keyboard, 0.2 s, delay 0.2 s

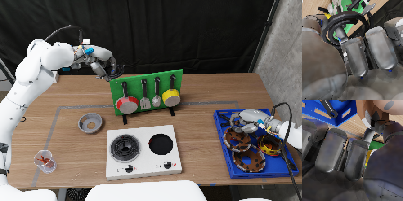R 381 883 610, -39 92 7, 8 11 -99, 4, tips -56 -156 227, -53 -167 227, -30 -144 134, -9 -147 130, 10 -154 122. L -155 608 655, 13 99 -2, 17 0 99, 15, tips -57 156 221, -58 182 223, -30 153 127, -9 155 123, 10 161 115. Camera 1013, 0 75 66, 100 0 0

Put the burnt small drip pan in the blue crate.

R> d17 f23 s14 k2 e1 l2 x4 L> x15
